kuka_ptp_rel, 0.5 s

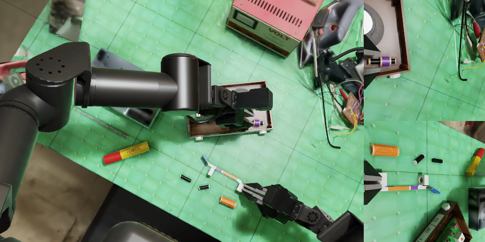R joints -35 -57 90 -93 -23 -3 27, 272 -130 35, 0 71 -71, 100 0 0, 5. L joints -51 23 -87 -79 53 35 -6, 435 -37 56, 20 -55 -81, -90 -43 7, 17. Camera 202 35 1059, 14 8 -99, 48 -88 0

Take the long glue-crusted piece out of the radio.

R: GRIP(0.0)
L: PTP_REL {A1 0.09, A2 -0.25, A3 0.16, A4 0.53, A5 -0.01, A6 -0.11, A7 -0.29}
L: GRIP(18.0)
